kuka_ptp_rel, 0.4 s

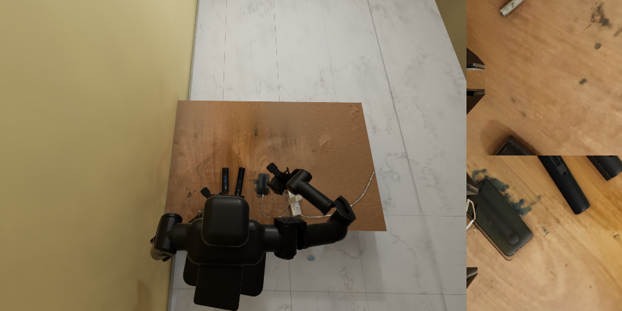R joints -15 -69 49 -117 -55 52 2, 328 -279 167, 23 24 -94, 71 -70 -1, 71. L joints 23 25 -45 -113 79 -3 82, 172 103 83, 15 15 -98, 66 -75 -1, 20. Camera 66 -30 1509, 30 1 -95, 2 -100 -1

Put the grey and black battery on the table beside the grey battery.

R: GRIP(72.4)
L: PTP_REL {A1 -7.64, A2 -3.60, A3 -3.23, A4 4.35, A5 1.05, A6 15.12, A7 -0.05}
L: GRIP(19.9)
